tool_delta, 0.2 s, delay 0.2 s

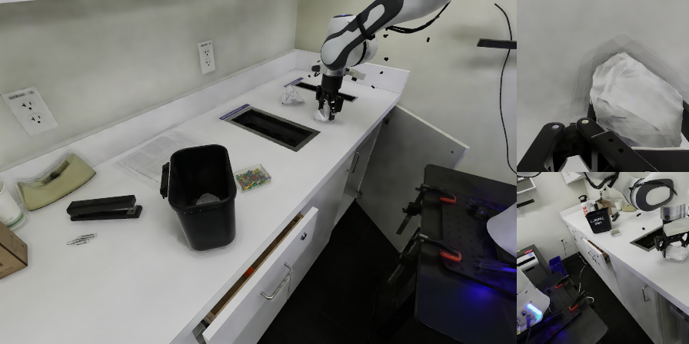R 268 488 924, 0 100 -1, 37 -1 -93, 72. Camera 502, -1 65 76, 100 1 0

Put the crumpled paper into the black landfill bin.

R501500483500500500460
